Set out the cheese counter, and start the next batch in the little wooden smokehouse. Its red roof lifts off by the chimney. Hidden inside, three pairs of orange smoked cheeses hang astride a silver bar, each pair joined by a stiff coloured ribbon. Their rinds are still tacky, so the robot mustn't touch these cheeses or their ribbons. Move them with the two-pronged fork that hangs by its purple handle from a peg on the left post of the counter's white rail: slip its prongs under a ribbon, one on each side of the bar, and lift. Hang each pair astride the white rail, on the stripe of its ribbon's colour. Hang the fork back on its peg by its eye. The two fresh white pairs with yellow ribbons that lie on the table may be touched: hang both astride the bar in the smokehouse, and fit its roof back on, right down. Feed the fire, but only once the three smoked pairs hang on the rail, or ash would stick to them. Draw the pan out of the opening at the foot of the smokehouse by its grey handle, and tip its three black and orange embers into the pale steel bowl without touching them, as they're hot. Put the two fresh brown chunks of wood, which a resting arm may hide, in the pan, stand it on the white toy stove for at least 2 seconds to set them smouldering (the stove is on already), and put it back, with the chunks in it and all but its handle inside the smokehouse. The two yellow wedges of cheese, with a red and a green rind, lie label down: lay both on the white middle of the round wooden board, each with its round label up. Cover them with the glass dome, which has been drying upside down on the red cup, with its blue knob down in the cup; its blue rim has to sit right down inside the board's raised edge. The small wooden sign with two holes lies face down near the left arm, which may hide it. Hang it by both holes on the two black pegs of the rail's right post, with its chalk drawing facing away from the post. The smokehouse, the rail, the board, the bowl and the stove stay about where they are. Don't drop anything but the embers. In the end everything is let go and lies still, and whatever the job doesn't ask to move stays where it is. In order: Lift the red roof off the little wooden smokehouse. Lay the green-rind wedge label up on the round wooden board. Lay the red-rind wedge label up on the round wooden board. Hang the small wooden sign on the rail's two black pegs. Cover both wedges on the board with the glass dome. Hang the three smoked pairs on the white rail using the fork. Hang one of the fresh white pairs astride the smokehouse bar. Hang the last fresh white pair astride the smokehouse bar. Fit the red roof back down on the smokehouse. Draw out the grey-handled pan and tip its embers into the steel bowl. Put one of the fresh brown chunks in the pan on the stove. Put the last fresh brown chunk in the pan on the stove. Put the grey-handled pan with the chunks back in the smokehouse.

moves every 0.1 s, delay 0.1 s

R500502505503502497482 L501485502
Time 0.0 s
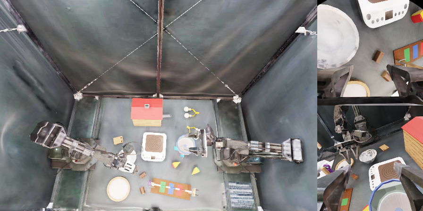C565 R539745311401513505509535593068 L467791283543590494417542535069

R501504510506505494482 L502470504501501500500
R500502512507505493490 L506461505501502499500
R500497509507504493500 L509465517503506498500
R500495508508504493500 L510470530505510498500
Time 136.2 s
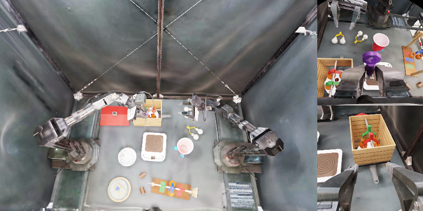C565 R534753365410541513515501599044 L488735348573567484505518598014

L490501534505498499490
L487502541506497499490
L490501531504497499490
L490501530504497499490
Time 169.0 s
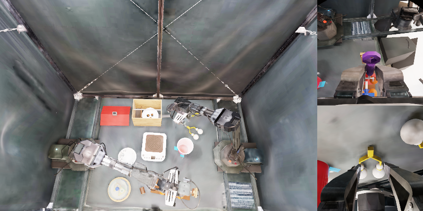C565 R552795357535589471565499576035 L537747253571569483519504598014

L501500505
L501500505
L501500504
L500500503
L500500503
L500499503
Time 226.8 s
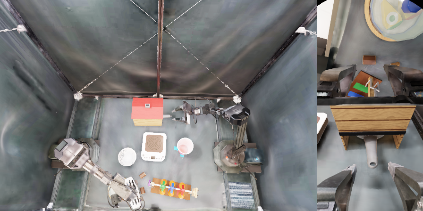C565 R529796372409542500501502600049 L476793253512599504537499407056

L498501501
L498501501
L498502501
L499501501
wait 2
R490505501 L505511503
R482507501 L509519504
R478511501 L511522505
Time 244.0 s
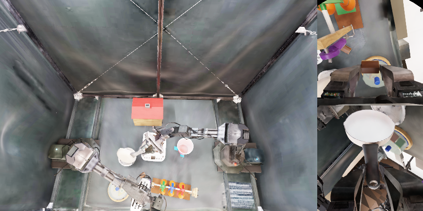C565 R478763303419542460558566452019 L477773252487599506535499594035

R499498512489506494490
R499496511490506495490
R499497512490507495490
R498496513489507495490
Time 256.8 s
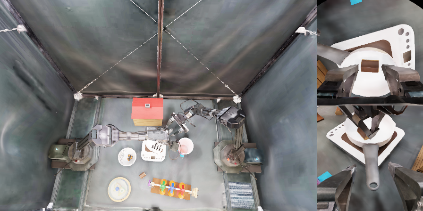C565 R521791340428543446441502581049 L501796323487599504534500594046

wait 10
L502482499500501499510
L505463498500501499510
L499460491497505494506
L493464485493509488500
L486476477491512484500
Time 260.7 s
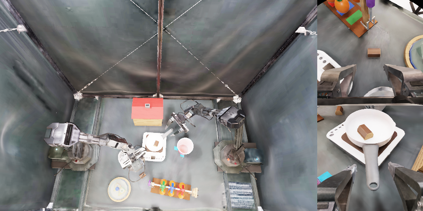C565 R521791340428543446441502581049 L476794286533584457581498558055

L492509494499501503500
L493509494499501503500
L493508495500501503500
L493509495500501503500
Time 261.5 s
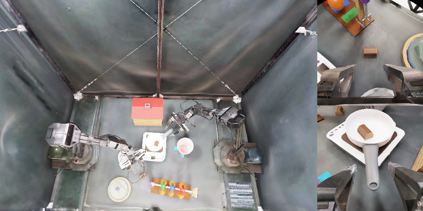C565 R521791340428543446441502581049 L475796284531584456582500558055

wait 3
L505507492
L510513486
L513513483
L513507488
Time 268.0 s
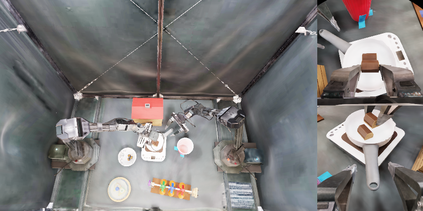C565 R521791340428543446441502581049 L496790325551584482535499594035

L496514502
L496515502
L496512502
L496509502
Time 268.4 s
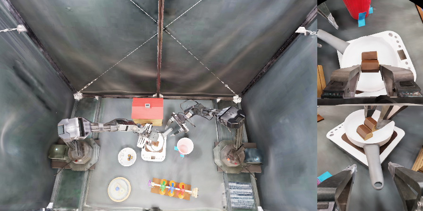C565 R521791340428543446441502581049 L496793325551584482535499594035

L496507502
L496506502
L496506502
L496506502
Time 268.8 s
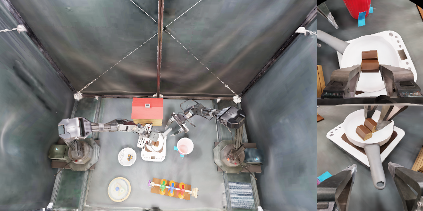C565 R521791340428543446441502581049 L496794325551584482534500594035

L496505501
L497503502
L499502501
hold
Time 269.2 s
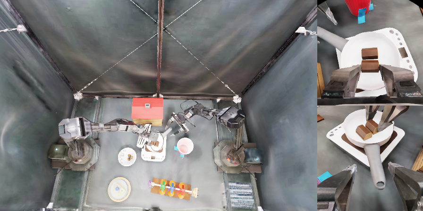C565 R521791340428543446441502581049 L495795325550584482534500594035

hold
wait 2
L500499500500500500514
L500499500500500500513
L500500500500500500510
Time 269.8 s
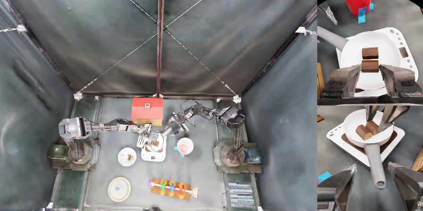C565 R521791340428543446441502581049 L495795325550584482534500594041

hold
hold
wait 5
R499501502500497500500 L492487503
R497502503500494500500 L485474505
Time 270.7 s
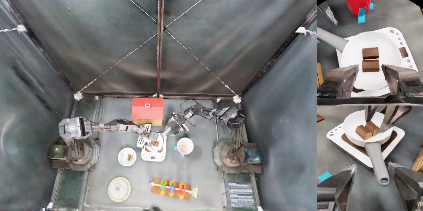C565 R521791340428543446440502580049 L495795325550585482534500594046

R496501504501494500500 L486472505
R495500505501494500500 L483470502
R494501505501493501500 L478469498
R494501505501494501500 L479471497
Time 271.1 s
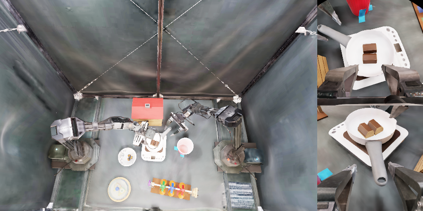C565 R520793340432543441435502576049 L489787326550585481534501594046

R496500504501496500500 L477471495
R497498503 L475473493
R497497502 L476474492
R497497502 L484483495
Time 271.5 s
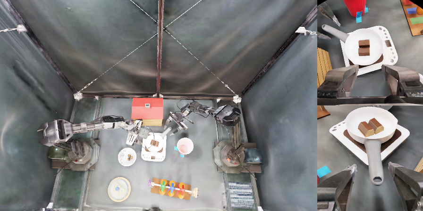C565 R519793341435544438432502573049 L481778325550585482534500594046

R497498503 L486486496
R498498502 L487488496
L488488496
L490489497
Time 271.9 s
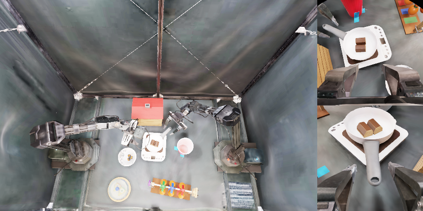C565 R519793342435544438432502573049 L476773323550584482534500594046

L491491498
L492492498
L493493498
L494494498
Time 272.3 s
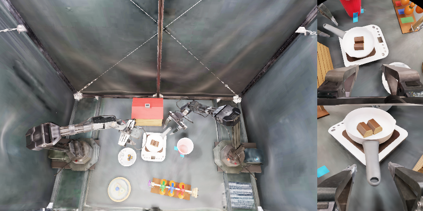C565 R519793342435544438432502573049 L473769322550584482535500594046

L494494498
L496495499
L497498499
hold
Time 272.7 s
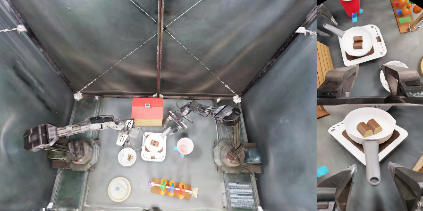C565 R519793342435544438432502573049 L471768321550584482535500594046

hold
hold
hold
hold
hold
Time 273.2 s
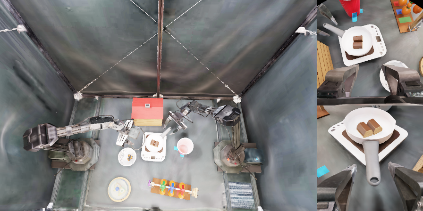C565 R519793342435544438432502573049 L471768321550584482534500594046

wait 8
R500499499500500500460
R500497499500500500460
R500497500500500500464
R500497500500500501481
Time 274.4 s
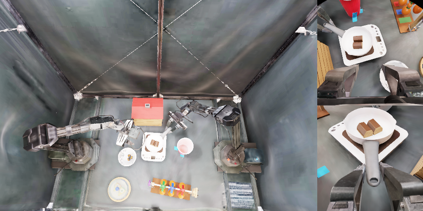C565 R519793342435544438432502573020 L471768321550584482534500594046

R500497500500500501482
R500497500500500501482
R500497500
R500498500
R500498500
R500498501
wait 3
R502484501
R503468501
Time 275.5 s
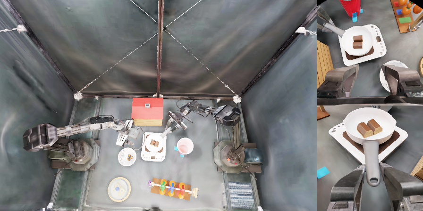C565 R519791342435543438431501573019 L471768321550584482534500594046

R519462502501506501490
R534465505503511503490
R541473508503514503490
R540480508502513503490
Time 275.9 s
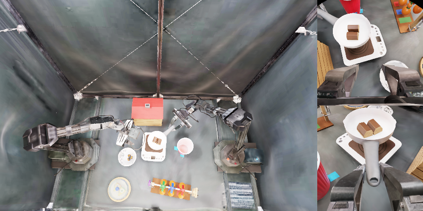C565 R524780342431543442435498576019 L471768321550584482534500594046

R537485506501512503490
R536486506501512503490
R536487508501513503490
R536487510501513503490
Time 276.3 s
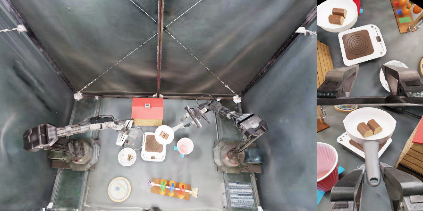C565 R538771344419541457449490586019 L471768321550584482534500594046

R535490515500513502490
R534493518498514502490
R532496520498514501490
R528505525497514500490
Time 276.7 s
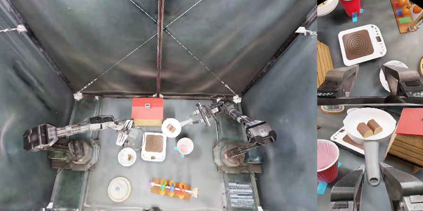C565 R550765350412538472465486592019 L471768321550584482534500594046

R524513529496514499490
R519516527495513499490
R514527525493512497490
R510537524493511496490
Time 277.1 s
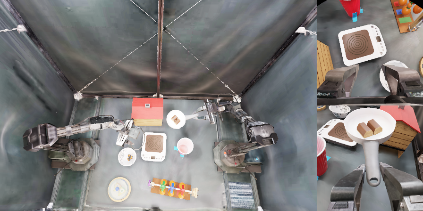C565 R558766359408538486480486597019 L471768321550584482534500594046

R508542522492511495490
R506545519492511495490
R504547518492510494490
R503547516492509494490
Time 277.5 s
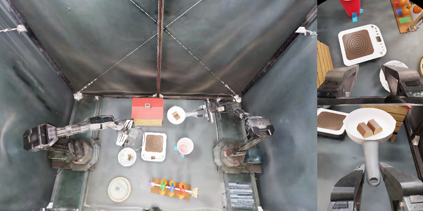C565 R560776366409541495490490599019 L471768321550584482534500594046

R502534508493506496490
R499530506494504497490
R497530505494504497490
R496530506495504497490
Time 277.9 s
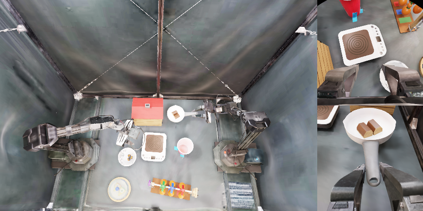C565 R561787371411545501499496600019 L471768321550584482534500594046

R496526505496503497490
R497520503496502498490
R495515501497500498490
R493513500
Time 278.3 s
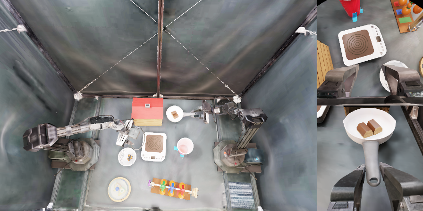C565 R560793373412547503503499600019 L471768321550584482534500594046

R491513499
R491513499
R491512499
R492512499
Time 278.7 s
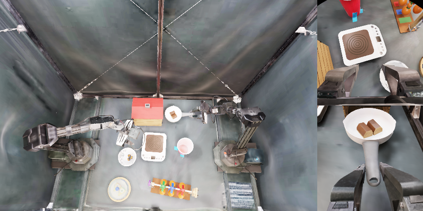C565 R558794373412547503503499600019 L471768321550584482534500594046

R494511499
R496510499
R498509499
R499508499
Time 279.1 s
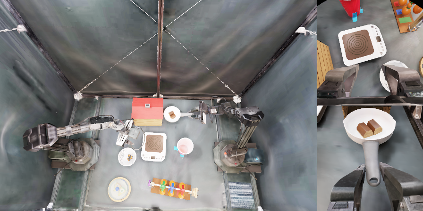C565 R556795373412547503503499600019 L471768321550584482534500594046

R499508498
R499508498
R499506499
R499504499
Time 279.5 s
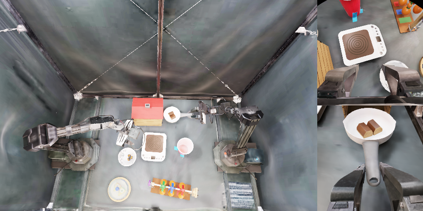C565 R556796373412548502503500600019 L471768321550584482534500594046

R500502499
hold
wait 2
R494501499
R488501499
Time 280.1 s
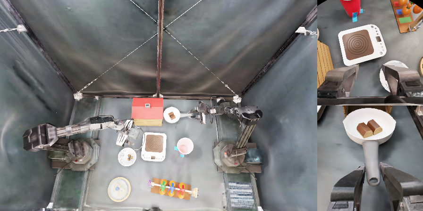C565 R555797373412548502502500600019 L471768321550584482534500594046

R483501499
R482501499
R480500500
R479500501
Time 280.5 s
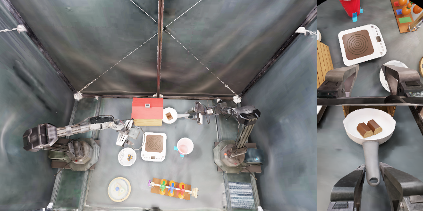C565 R550798372412548501502500600019 L471768321550584482534500594046

R472499501
R467499501
R463499501
R462499501
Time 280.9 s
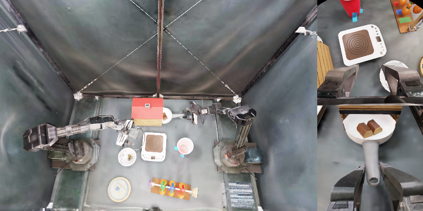C565 R540798372412548501501500600019 L471768321550584482534500594046

R465498502
R469498502
R475498502
R479498503
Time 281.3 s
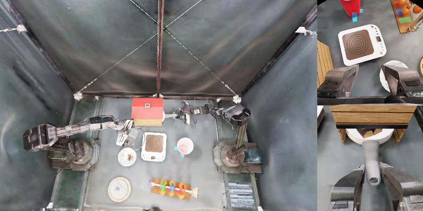C565 R528798372413549501501500600019 L471768321550584482534500594046

R483498503
R486498503
R489498503
R491497503
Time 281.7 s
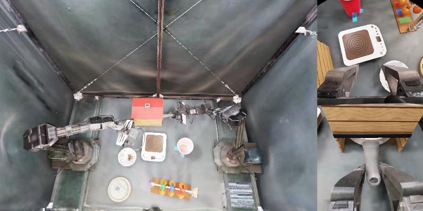C565 R522799372413549501501500600019 L471768321550584482534500594046

R493497503
R493498502
R493500502
R492501502
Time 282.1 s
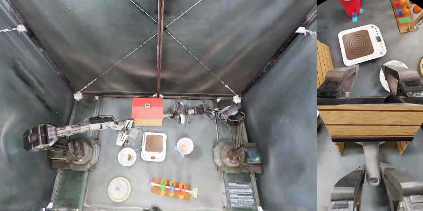C565 R520799372413549501501500600019 L471768321550584482534500594046

R494500502
R496498501
R498497502
R499497502
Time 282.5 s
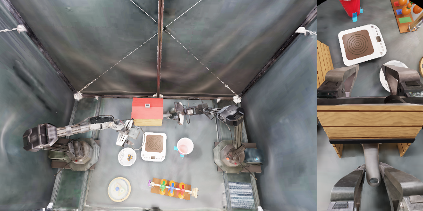C565 R519800373413548502502500600019 L471768321550584482534500594046

R499497502
R499497501
R499497501
R499498501
R500498501
R500498501
R500498501
R500498501
hold
R500498501
R500498501
hold
R500498501
hold
hold
R499499500500501501527
R500499501500501501527
R500500500500500500521
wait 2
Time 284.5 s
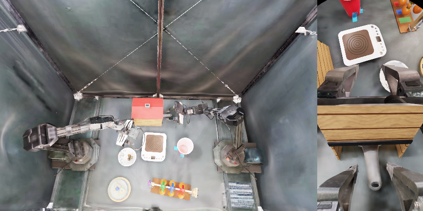C565 R518799373412548503503501600044 L471768321550584482534500594046

hold
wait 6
R511487500
R521475499
R526464499
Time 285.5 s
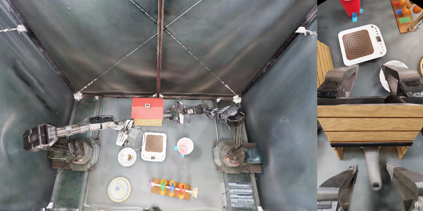C565 R519796373412548502502499600045 L471768321550584482534500594046

R526461499
R522458497
R519456496
R514474496
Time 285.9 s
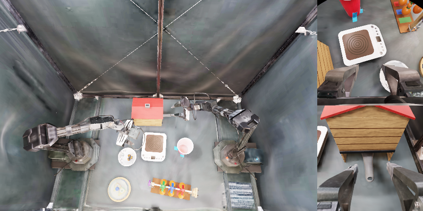C565 R527780373412547503503499600045 L471768321550584482534500594046

R508492497
R504504498
R503506498
R503506498
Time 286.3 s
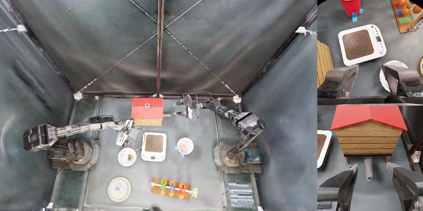C565 R529775373412547503502498600045 L471768321550584482534500594046

R503505498
R502505499
R501504499
R501502500
